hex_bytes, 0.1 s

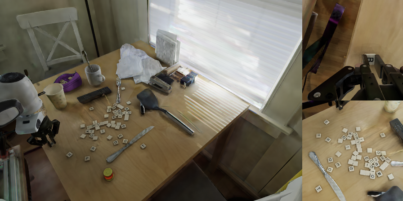R -431 708 472, -1 100 -2, 57 2 82, 17. Camera 732, -1 70 71, 100 1 0

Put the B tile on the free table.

8018067FF800800800FEB
